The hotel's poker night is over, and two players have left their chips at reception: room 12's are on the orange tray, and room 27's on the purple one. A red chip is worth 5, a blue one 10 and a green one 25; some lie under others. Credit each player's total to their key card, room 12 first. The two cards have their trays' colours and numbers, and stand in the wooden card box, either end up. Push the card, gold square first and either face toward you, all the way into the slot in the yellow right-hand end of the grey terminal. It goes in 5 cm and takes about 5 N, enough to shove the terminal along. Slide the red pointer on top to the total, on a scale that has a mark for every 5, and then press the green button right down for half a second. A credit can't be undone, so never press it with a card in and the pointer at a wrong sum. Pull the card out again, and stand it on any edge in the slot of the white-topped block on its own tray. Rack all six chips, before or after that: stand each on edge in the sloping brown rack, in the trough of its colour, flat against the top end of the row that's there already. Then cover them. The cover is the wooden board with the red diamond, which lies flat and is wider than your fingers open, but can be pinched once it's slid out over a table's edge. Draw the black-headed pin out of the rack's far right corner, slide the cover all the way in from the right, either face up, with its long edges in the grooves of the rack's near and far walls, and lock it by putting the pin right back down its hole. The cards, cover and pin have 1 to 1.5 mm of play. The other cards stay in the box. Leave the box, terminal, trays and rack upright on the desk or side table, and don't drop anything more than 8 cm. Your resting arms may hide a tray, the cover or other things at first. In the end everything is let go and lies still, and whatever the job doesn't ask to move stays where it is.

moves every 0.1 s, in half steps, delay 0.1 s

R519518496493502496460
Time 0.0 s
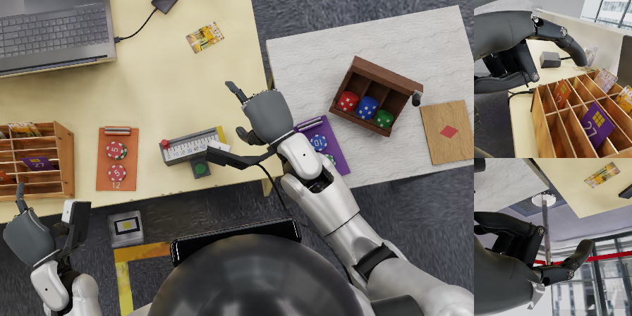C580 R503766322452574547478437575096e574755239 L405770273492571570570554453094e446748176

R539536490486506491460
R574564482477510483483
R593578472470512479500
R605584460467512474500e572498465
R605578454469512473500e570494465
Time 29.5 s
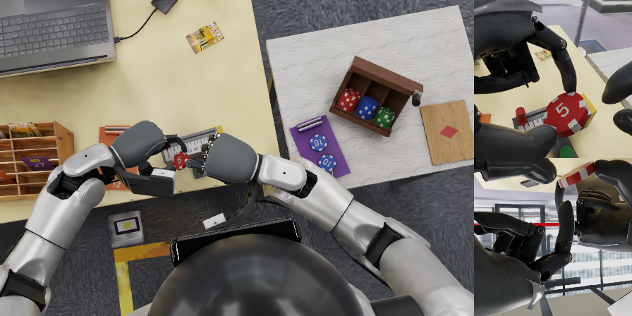C580 R482762291427563526441422522021e579752250 L472767295556581484445522419035e405740226

hold
hold
R488514508498502500500
R475526513498504502500
R466526513
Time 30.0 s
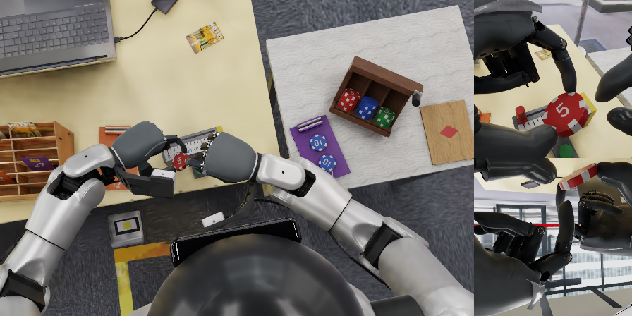C580 R481764292427563526441422523021e577752250 L472767294556581483445522419035e404740226

R465524510
R478512505500500500477
R492502500500500500477
R498498500500500500495
hold
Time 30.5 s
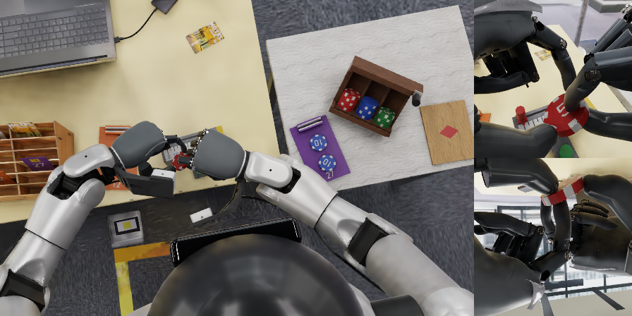C580 R476768294427563527442422524006e571751252 L472767294556581484445522419035e404740226

hold
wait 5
L500500500500500500518
L500500500500500500518
L500500500500500500513
R502504500
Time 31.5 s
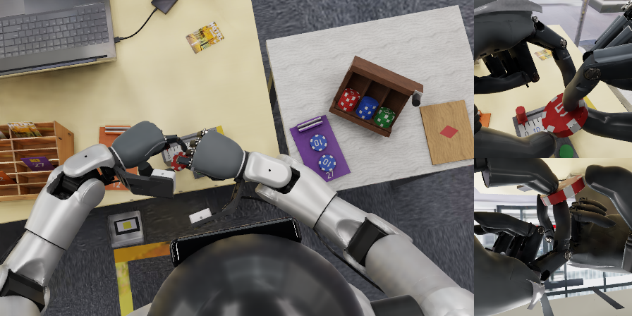C580 R475767294427563527442422523006e570751252 L472767294556581484445522419044e404740226

R502504500
R502504500
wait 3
L493488503
L485478505
R519504525494514501497 L461494520500488510509
R536508549489528502497 L439516533501478523509
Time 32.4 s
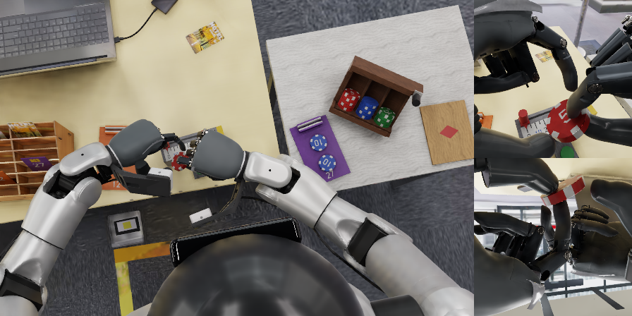C580 R476768294427563528442422525006e571751251 L469765295556582484446521418046e403739226

R570516582483546502497 L424554538501470533506
R592524599479558503497 L415582538499464539500
R613530600479562501497 L411598529499462541500
R617532590479560501497 L412600519499464539500
R626534578482558500497 L410600508499466539500
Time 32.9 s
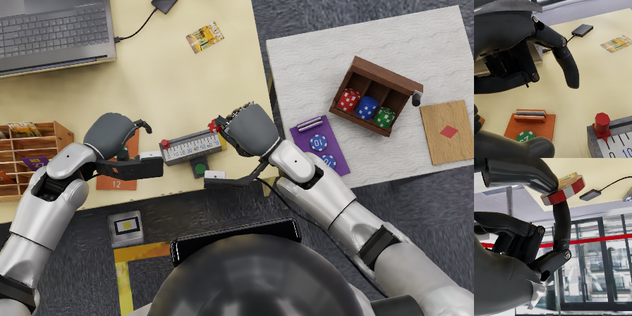C580 R497773316443568547463428558006e577753247 L449782305530595498468508406051e401739224

R630534569482556500497 L410600500497466538500
R637534556484554500497 L432580493497476530500
R640532550484554498497 L451560491497484522500
R645532537484554496497 L477532495499492512500
R645528529486554497497 L497512495
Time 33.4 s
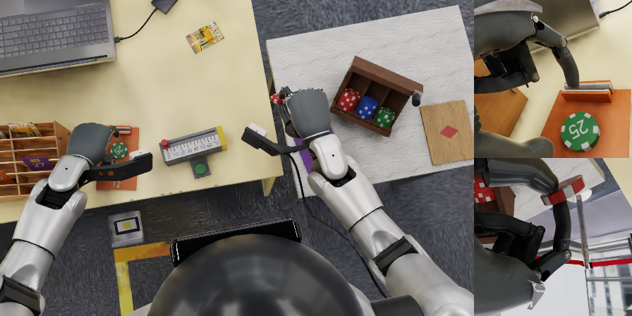C580 R531781332471576558497438579006e584754241 L431801306502600502489502401051e402740222

R648528517488552497497e511504468 L505502497
R649524511488552497497e505504468 L503502497
R620520503490542498497 L503504497
R589512498492530498497 L503504497
R546506498496516499497
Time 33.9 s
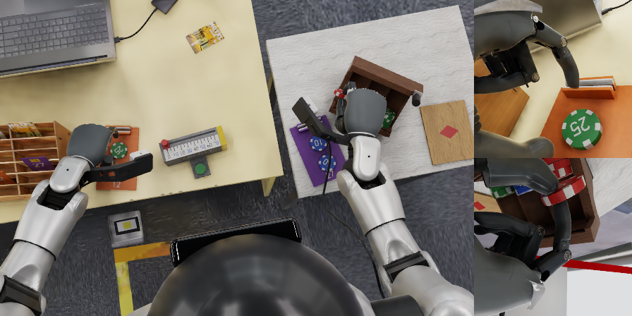C580 R564787336497582557529446579006e587755235 L431801305501600502489502401051e403741222

R516500500e492502492
Re489502495
hold
hold
hold
